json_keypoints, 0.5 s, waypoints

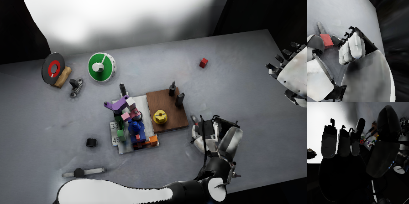R 421 -340 219, 19 19 -96, -82 -51 -26, 34, tips 43 103 69, 46 44 74, 27 74 4, 40 74 -9, 51 73 -27. L 403 -167 17, 46 31 -83, 35 -92 -15, 17, tips 36 -94 68, 35 -50 69, 12 -75 5, 24 -77 -10, 38 -77 -26. Camera 224 18 640, 42 -7 -90, -16 -99 0
{"right": {"points": [398.9, -362.9, 334.5, 443.3, -326.0, 226.0, 399.2, -353.2, 212.0], "thumb": [42.9, 103.5, 69.3], "index": [45.6, 44.3, 74.2], "middle": [26.8, 74.3, 4.5], "ring": [40.2, 74.3, -9.0], "little": [51.4, 72.9, -27.0]}, "left": {"points": [348.5, -204.4, 117.4, 410.0, -184.3, 14.7, 397.0, -150.2, 20.2], "thumb": [35.8, -94.2, 67.9], "index": [34.8, -50.0, 69.0], "middle": [12.3, -74.6, 4.9], "ring": [24.2, -76.5, -9.6], "little": [38.1, -77.5, -25.9]}}

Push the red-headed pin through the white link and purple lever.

{"right": {"points": [398.9, -362.9, 334.6, 445.9, -324.4, 226.8, 396.6, -354.7, 211.2], "thumb": [42.9, 103.3, 69.3], "index": [45.6, 44.5, 74.2]}, "left": {"points": [410.8, -154.6, 306.6, 423.0, -145.2, 187.2, 415.2, -126.9, 189.5], "thumb": [35.8, -94.2, 68.0]}}
